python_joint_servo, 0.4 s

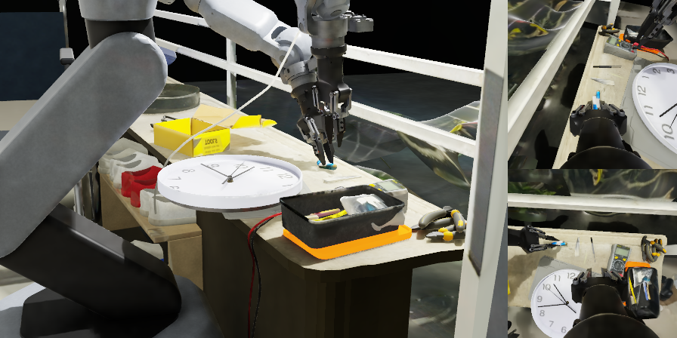R joints 13 56 -82 101 140 -22 54, 394 -93 119, 11 2 -99, 21 -98 1, 31. L joints 29 -53 33 -71 -19 24 38, 456 92 16, 12 -52 -84, -93 -35 9, 22. Camera -113 -1312 444, 26 92 -28, 96 -27 0
right.servo_j([0.230, 0.978, -1.437, 1.755, 2.437, -0.384, 0.943])
right.gripper.move(0.031)
left.servo_j([0.512, -0.920, 0.572, -1.240, -0.329, 0.418, 0.658])
left.gripper.move(0.022)

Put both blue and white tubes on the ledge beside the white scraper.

left.servo_j([0.507, -0.920, 0.577, -1.241, -0.326, 0.422, 0.657])
left.gripper.move(0.035)
